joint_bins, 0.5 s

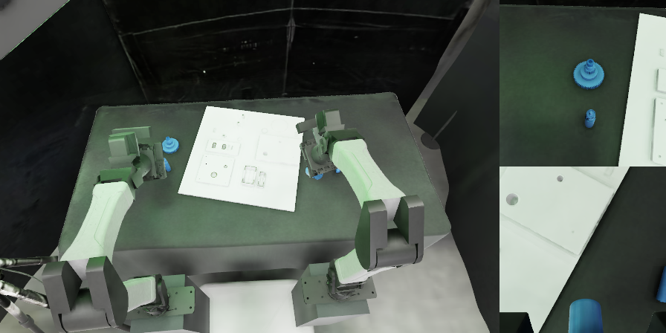R joints 3 88 66 -46 -5 -11, 314 -229 94, 39 10 -92, 26 -97 0, 29. L joints 2 75 54 -23 1 1, 346 260 129, 72 0 -70, 1 -100 0, 61. Camera -117 -12 889, 51 -2 -86, -7 -100 -2

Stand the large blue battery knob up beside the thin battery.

116 173 177 67 145 76 80 128 128 128 127 128 128 208
